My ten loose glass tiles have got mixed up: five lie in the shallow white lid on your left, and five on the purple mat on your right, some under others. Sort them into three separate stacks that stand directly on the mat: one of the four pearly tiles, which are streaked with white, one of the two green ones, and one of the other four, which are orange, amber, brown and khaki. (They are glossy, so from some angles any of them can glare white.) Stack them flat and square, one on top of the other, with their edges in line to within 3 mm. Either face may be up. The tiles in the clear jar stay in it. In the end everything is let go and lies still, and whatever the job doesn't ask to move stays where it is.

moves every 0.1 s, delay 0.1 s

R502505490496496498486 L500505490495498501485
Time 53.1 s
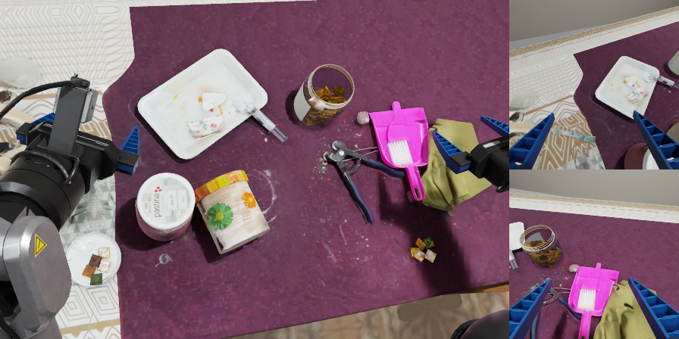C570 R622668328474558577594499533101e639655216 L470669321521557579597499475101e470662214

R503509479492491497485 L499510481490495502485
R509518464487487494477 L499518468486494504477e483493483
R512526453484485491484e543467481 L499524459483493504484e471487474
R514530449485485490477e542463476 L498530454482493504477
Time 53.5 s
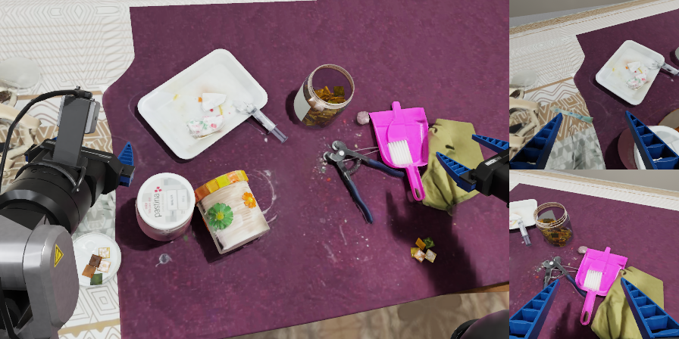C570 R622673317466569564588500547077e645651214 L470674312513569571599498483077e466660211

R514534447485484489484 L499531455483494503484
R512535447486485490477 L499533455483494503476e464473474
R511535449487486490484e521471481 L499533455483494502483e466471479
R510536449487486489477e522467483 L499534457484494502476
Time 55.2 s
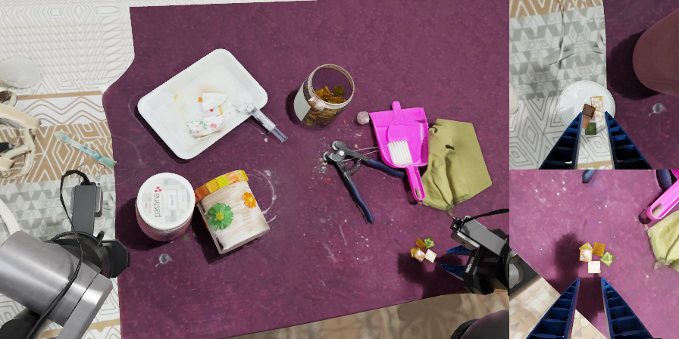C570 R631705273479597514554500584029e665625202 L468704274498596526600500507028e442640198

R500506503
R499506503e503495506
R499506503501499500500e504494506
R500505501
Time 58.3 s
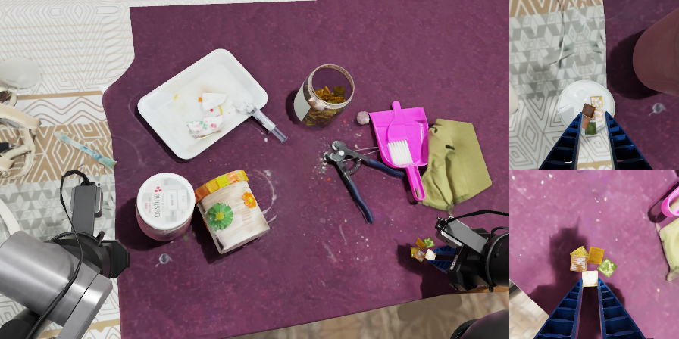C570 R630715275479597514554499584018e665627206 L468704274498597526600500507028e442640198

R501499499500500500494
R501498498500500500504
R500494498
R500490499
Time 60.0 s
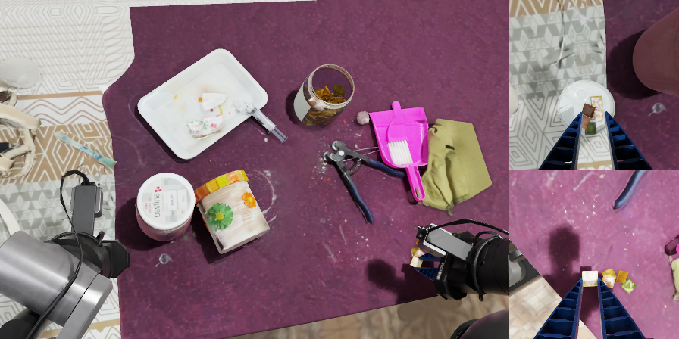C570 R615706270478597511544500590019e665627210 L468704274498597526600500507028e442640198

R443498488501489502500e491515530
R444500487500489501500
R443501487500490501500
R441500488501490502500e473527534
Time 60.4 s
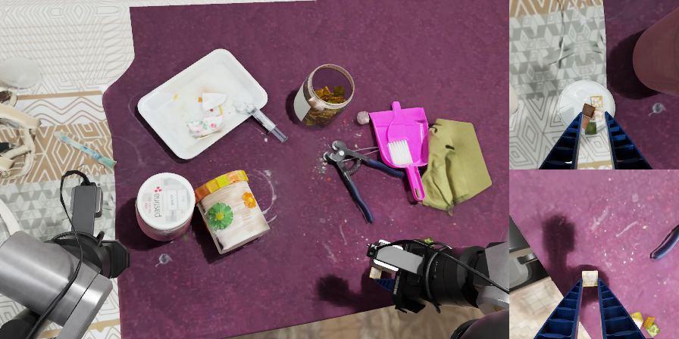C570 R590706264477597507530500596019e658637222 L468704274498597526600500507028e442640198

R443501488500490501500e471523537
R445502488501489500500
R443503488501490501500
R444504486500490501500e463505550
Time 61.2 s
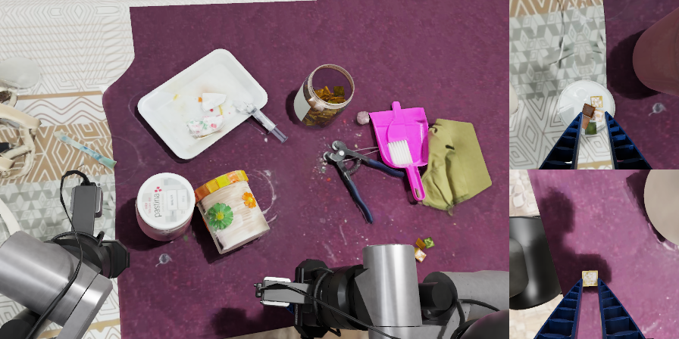C570 R549709254474597501505500600019e631648250 L468704274498597526600500507028e442640198

R471504494500493500500e472494521
R479502497500494500500
R491501500
R496500499
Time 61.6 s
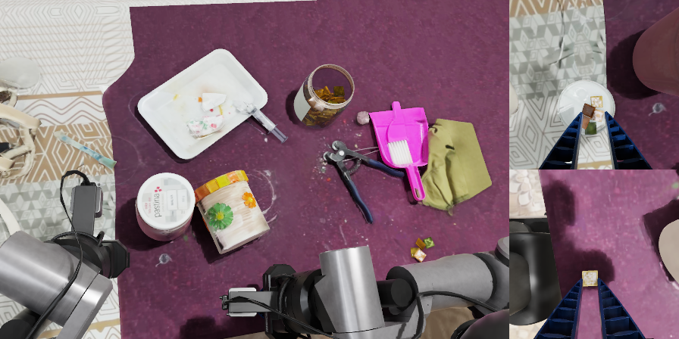C570 R539710252475597499496500600019e620648257 L468704274498597526600500507028e442640198

hold
hold
R498502500
R496504500
R496504500 Le488486506
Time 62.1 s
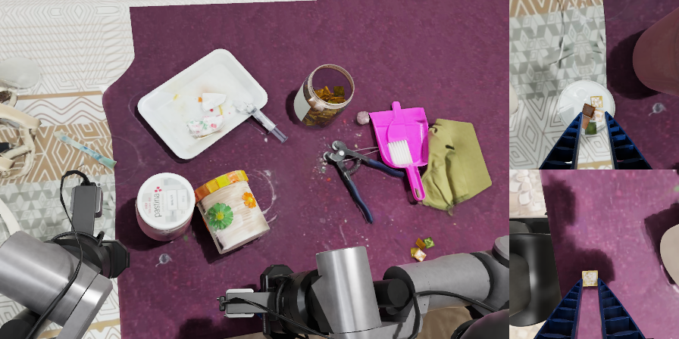C570 R538711252475597499496500600019e619647258 L468704274498597526600500507028e441639198

R497503499501500501500e499486516 L501502501500499500500e485483509
R498503499e499482520 L500504502
R501503503 L501505503
R499502501 L500505503500499500500e492490509
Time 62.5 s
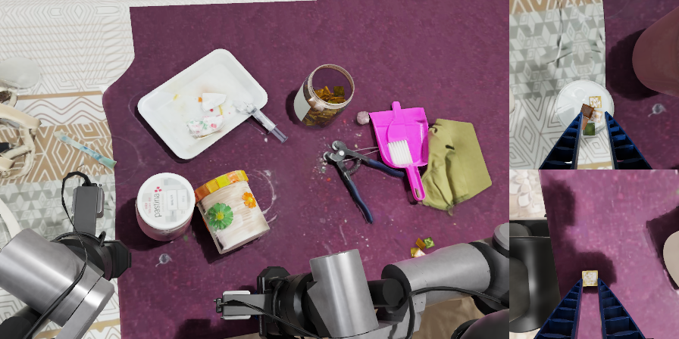C570 R537712252474597499496500600019e618644262 L468705274498597526600500507028e438635200

R499502500e497489512 L501505503e489486511
R498502500e496485515 L499504502500499501500
R501502504 L500505502
R501502502 L500505503e495493508
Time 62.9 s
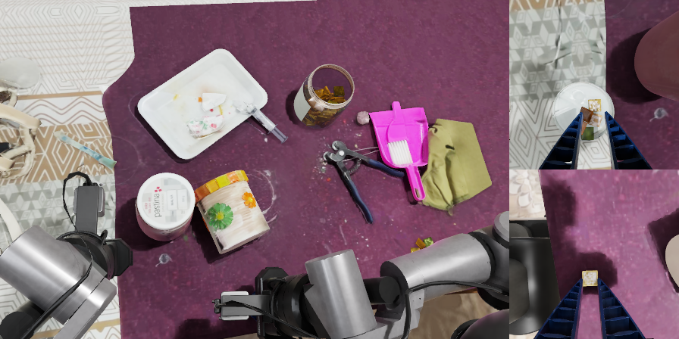C570 R536713252474597499496500600019e617641265 L469707274498597526600500509028e436632203

L500505503e494491510
R500502500e497488510 L499505502500500501500
Re496486512 L500506502
R502502503 L500505503500499500500
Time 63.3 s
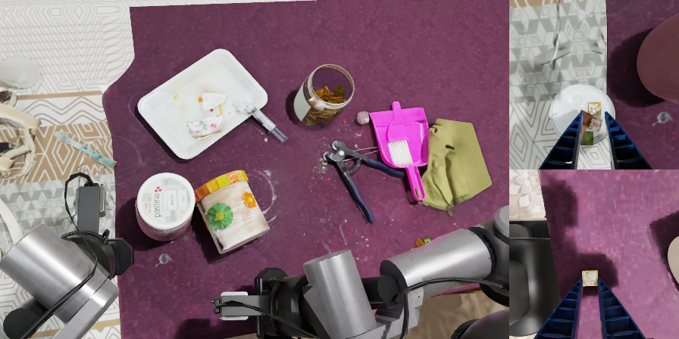C570 R536714252474597499496500600019e616638267 L469710275497597526599500510028e435631205

R501501502 L500504503
R500501501 L501504502e498498505
R500501501e497491507 L501505502e498497505
Re497489508 L498505502
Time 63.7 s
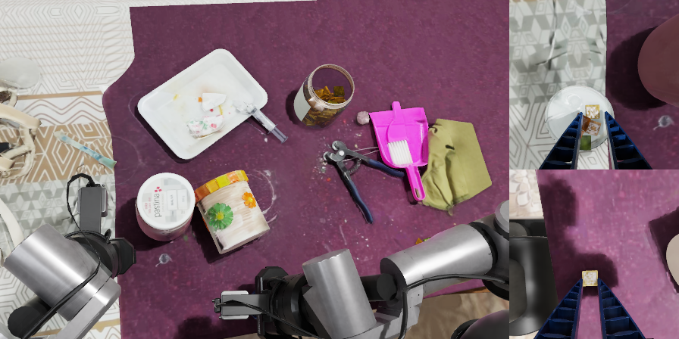C570 R536714252474596499496500600019e616636269 L469712275498597525599500511028e435631206

R501501502 L498505502
L499504501
L501503500
L500502501
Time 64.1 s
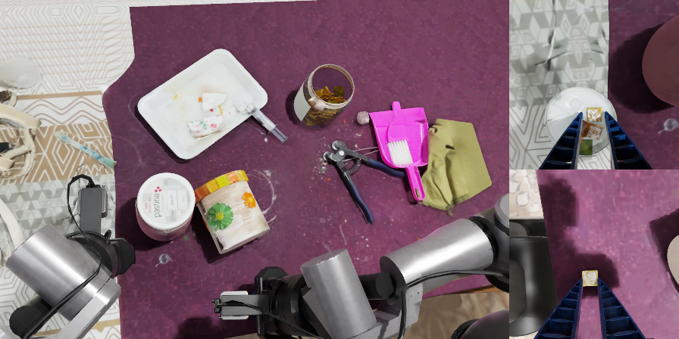C570 R536714252474597499496499600019e615634271 L469714275497597526599500511028e435631206

Re498492506 L500502501
Re497491506 L499502501
R501500502 L500502501
L499502501
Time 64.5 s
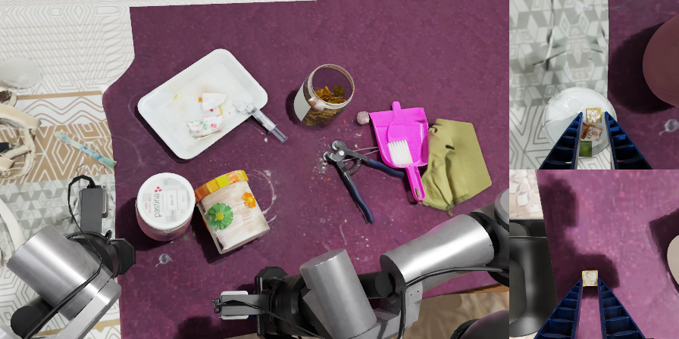C570 R536714252474597500496499600019e614632272 L469714275497597526599500511028e435632206

L500500500
hold
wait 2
R500500500500500500514 L500500500500500500494
L500500500500500500494
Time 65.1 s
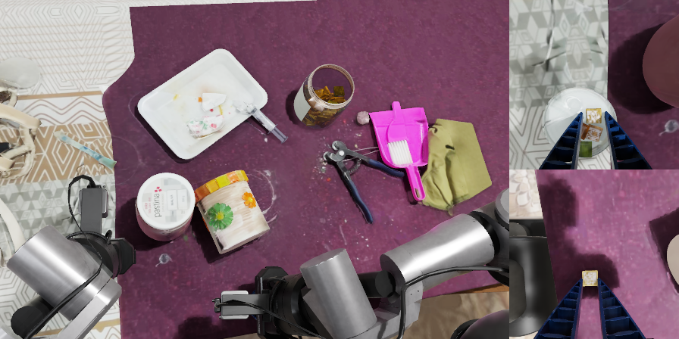C570 R537714252474597500496499600022e614632272 L469714275497597526599500511025e435632206

R500500500500500500496 L500500500500500500488
R500500500500500500489 L500501500500500500488
R500500500500500500494 L499501500500500500490
L499500500500500500490
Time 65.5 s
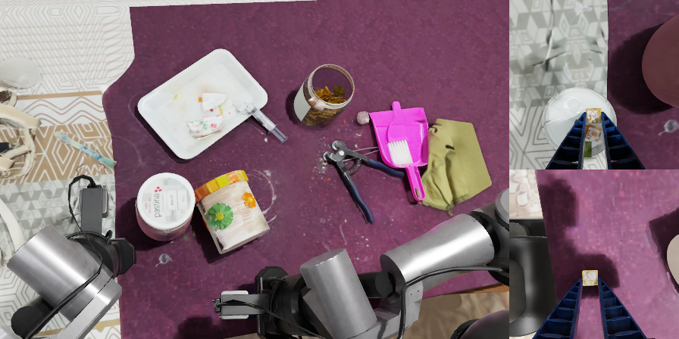C570 R537714252474597500496499600020e614632272 L469714275497597526599500510018e435632206

L500500500500500500494
L500500500500500500494
L499500500500500500494
L499500500500500500504
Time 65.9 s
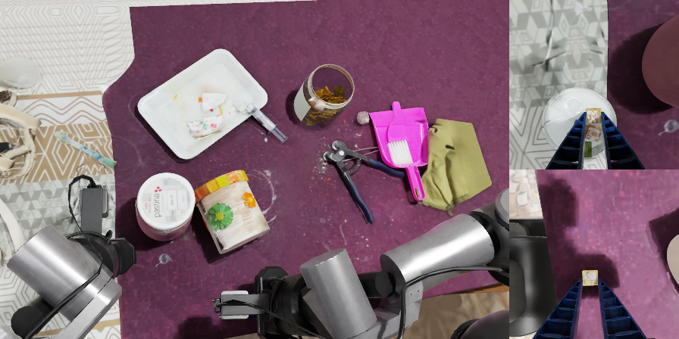C570 R537714252474597500496499600020e614632272 L469714275498597526599500510018e435632206

R500499500500500500507 L498500504
R500498500500500500507 L496499507
R500494500 L496494506
R499490500 L497490504
R499481500 L499481503
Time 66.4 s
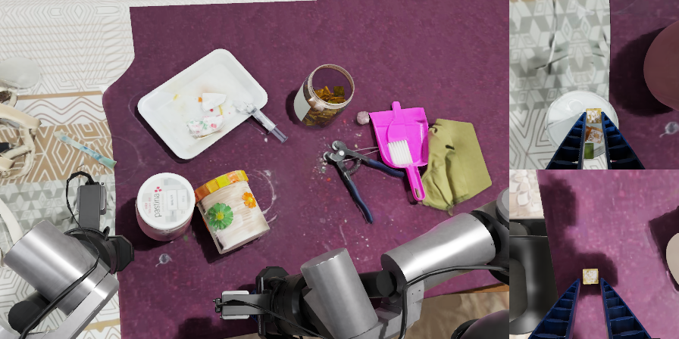C570 R537713252474597499496500600026e614631273 L468713276498597525599500511018e435631207

R499475501e497481511 L500475503
R498483501e497485509 L499483503
R498494502 L499493503
L500498502
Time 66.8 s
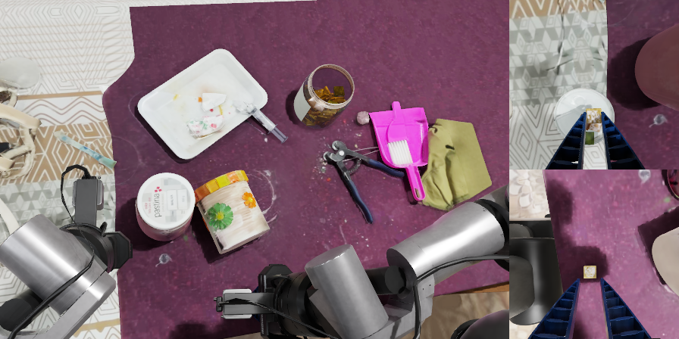C570 R536706252474597500496499600026e614626275 L468707277498597526599500510018e433628208

L500498502
L500498502
L500499502
L500499502
L500498502
L500498502
L500499502
L500499502
L500499502
L500498502
L500498502
L500499502
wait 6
R512498505500499500500 L504499497500506500500
R525496509500497500500 L508498493500512500500
R542496516500497500500 L515498486499519500500
R551495518500496500500 L520498482499524500500
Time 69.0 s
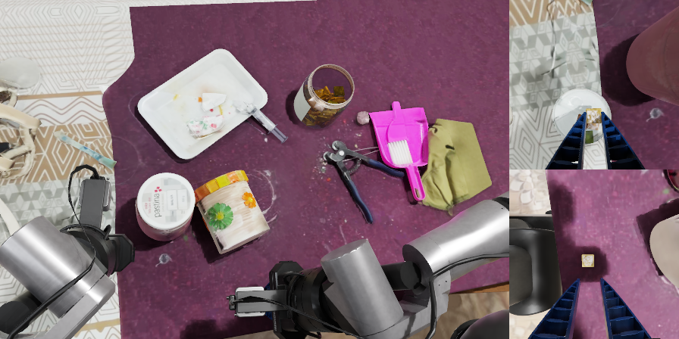C570 R543705254474596499492499600026e621623275 L470706276500596527600500498018e432626207

R557496520500497499500 L524498480499526500500e492482501
R556495520500497499500 L525499479499526500500e494484503
R557496521500497499500 L528500479499526500500
R556497521501497500500e548472469 L530500479500526499500
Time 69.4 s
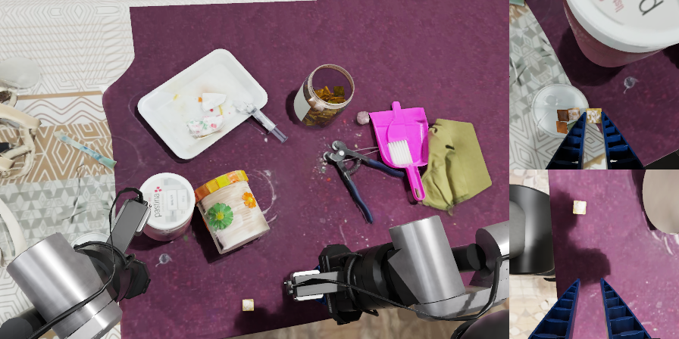C570 R568703262474596496484500599026e644610267 L481705268511597523590500457018e430621208

R556498521501498500500e543474466 L532500479500526499500
R556498520500499500500 L533500479499525500500
R557499522500499499500 L537501479499526500500
R558500522500499499500 L540501480500526499500
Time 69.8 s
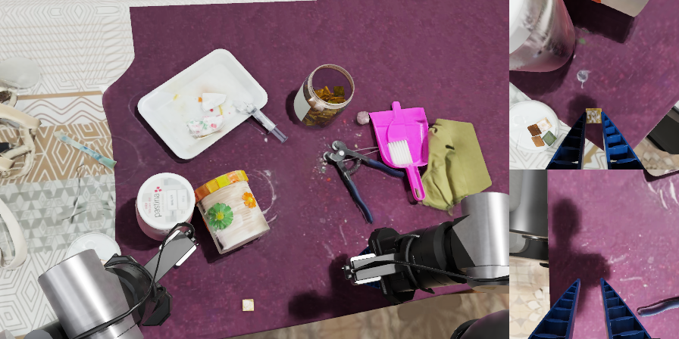C570 R590703268474596494478500598026e659599255 L494705259518597517568500427018e431624212

R557500523501498499500 L543502480500526499500
R558501523501498499500 L545503481500526499500
R557502522500498499505 L550504485500527499500
R558503521500499499505 L552506488500527500500e528529544
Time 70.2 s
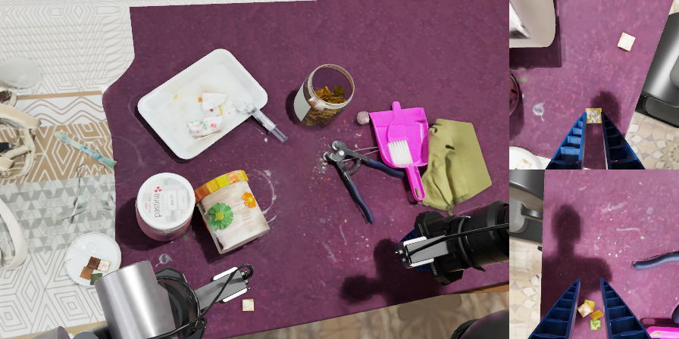C570 R612703276474596493472500596028e665592246 L512706251524597509535500406018e438634220

R551504518501499499500e507500486 L547507496500522500500e528521548
R544504516501499499500e505504490 L540507502500519500500
R531503510500499500500 L529505505500513500500
R523503508 L520504505500509500500
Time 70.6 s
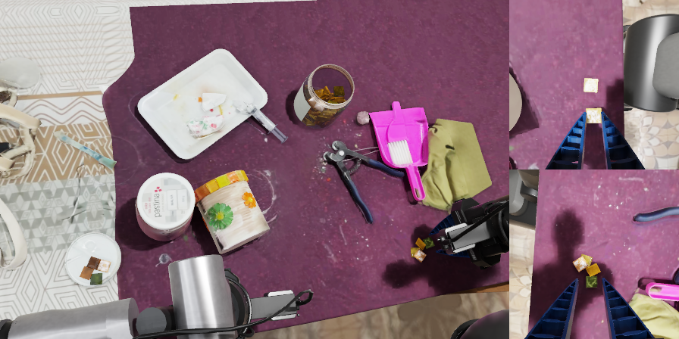C570 R629704282475597492469500595031e667592242 L528709251526597503510500400018e448641234

R512501505 L509503502500504500500e505494520
R505500502 L503501500e499491514
L498501500
hold
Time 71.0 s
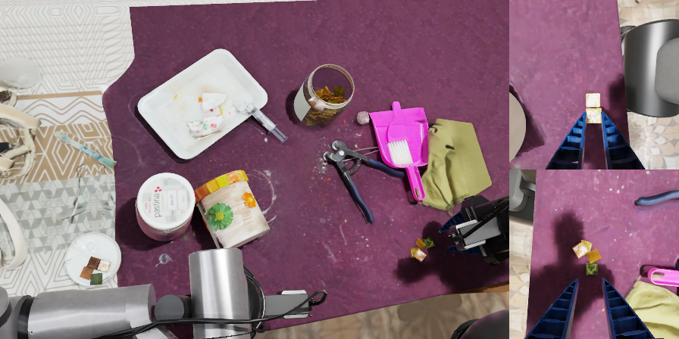C570 R632705282475597492469500595031e667593242 L531709252526596502506501400018e451641240

L499501498
L499500498
L499500498
L500501498
L500500498
L500500498
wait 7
R497507500 L505503501
R495514500 L509506502499501500500
R494519498 L510507503e508496517
R495521498 L508508503e507492520
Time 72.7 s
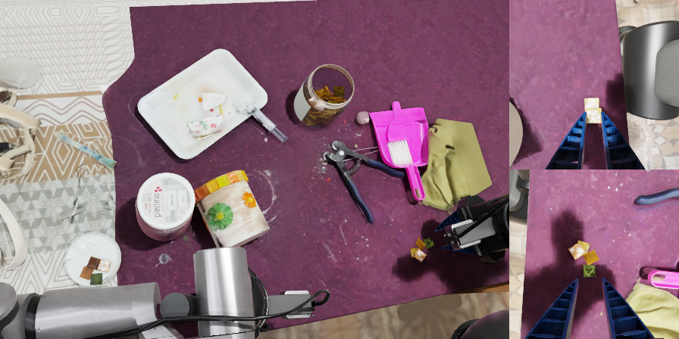C570 R631708283475597493469499595031e667594243 L533711252526596501506499400018e452642241

R497517498 L503507503
R499512497 L500506502
R500508498 L501503501
R499506498 L501502501e501490512
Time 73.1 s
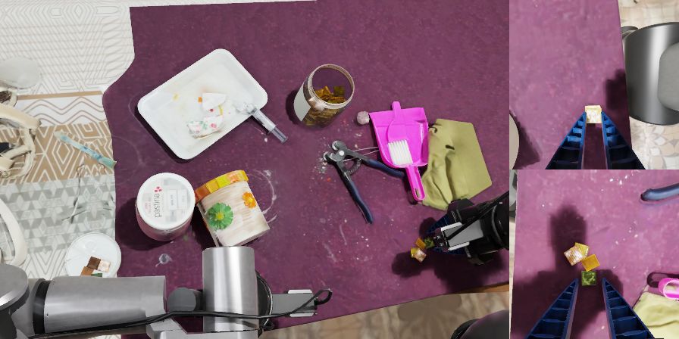C570 R630714283475597493470499595031e666598245 L534713252526597501505499400018e454639246

R499503499499499500494 L501502501500500500514e501490512
R499502499499499500494 L498501503
R499501499499499500488 L499501501500500501496
R499500499500499500488 L499500501500500501490
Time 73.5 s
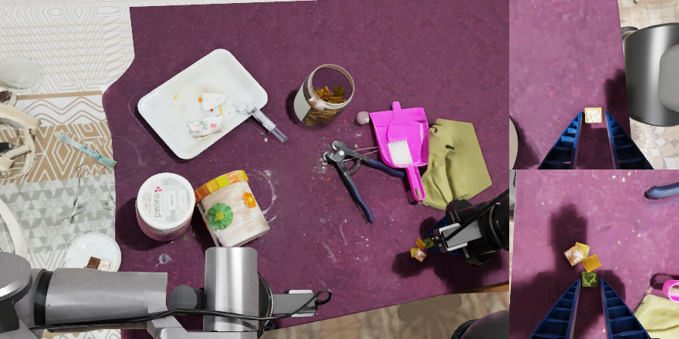C570 R630715283475597492469500595024e665599246 L535713252526597501505499400028e454638248

R499500500500500500488 L499500501500500500494
R499500500500500500490
R499500500500500500494
R499500500500500500494
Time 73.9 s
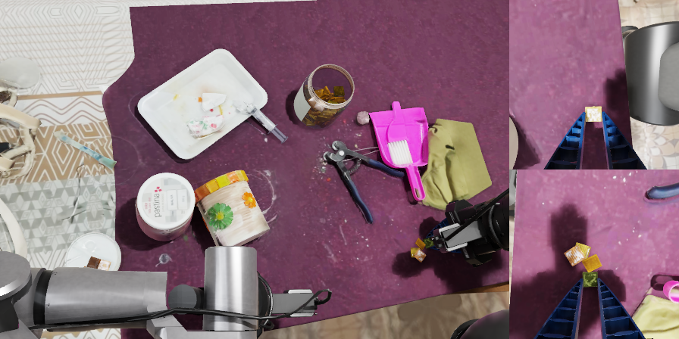C570 R630715283475597492469500595018e665599246 L534713252526597501505499400020e454637248

R499500500500500500494
R499500500500500500504
R499499500 L500500501500500500507
L500499501500500500507
R500494499 L500494501500500500505
